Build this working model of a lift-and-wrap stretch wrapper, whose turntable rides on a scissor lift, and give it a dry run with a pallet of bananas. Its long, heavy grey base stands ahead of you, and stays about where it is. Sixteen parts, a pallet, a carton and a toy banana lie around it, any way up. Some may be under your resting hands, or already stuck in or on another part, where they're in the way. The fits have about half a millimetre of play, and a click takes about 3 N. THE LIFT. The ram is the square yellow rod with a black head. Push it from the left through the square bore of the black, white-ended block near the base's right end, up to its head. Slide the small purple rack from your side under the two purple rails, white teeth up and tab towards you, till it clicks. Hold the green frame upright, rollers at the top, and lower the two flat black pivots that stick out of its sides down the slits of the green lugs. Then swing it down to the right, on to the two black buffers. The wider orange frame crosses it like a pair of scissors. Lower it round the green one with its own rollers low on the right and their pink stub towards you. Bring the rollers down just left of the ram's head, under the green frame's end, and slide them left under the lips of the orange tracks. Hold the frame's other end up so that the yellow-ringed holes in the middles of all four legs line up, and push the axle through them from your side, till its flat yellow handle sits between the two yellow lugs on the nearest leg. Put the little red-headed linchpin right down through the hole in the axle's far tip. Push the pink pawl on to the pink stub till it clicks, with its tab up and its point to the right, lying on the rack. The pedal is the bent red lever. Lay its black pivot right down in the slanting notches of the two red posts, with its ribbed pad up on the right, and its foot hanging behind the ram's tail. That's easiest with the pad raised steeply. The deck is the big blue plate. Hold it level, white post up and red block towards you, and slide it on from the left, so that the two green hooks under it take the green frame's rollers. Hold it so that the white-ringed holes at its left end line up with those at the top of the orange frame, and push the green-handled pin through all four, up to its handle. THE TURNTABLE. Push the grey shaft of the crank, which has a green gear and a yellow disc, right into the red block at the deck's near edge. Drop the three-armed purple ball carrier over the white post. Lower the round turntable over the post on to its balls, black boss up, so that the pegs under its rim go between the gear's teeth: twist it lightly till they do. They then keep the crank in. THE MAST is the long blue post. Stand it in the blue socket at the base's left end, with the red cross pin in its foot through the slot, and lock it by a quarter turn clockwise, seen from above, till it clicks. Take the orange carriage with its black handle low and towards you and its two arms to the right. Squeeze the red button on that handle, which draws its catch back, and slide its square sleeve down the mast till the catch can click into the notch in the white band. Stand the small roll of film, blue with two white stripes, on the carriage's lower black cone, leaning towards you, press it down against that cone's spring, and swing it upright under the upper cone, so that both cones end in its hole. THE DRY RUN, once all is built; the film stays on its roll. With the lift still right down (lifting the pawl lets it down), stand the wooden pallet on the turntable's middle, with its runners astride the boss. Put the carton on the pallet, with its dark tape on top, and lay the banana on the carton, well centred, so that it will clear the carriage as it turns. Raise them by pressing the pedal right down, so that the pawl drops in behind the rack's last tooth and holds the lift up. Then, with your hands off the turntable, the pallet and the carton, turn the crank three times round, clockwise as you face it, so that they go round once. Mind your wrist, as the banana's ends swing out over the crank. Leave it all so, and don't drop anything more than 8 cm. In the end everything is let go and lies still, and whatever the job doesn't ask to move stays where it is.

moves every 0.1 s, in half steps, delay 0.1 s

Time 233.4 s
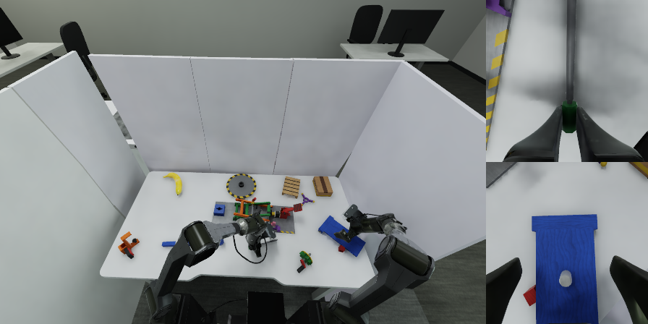C546 R616713352468589533574501567099 L513730335495600497529499404015

L518490496502502495490
L515488495
L515488495
L515488495
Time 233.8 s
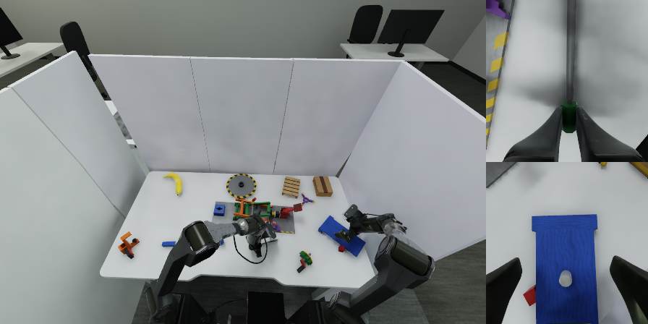C546 R616713352468589533574501567099 L513731336495600498528499404015

L514488496
L507492497
L504492498
L503494501
